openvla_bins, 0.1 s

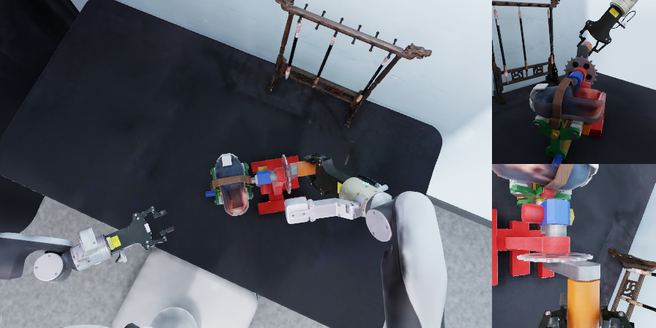R 148 9 836, -43 -33 84, -12 -90 -41, 32. L -198 141 883, 88 -34 32, 43 87 -23, 37. Camera 1029, 0 -24 -97

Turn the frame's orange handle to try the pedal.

127 122 131 128 128 128 0 128 128 128 128 128 128 140
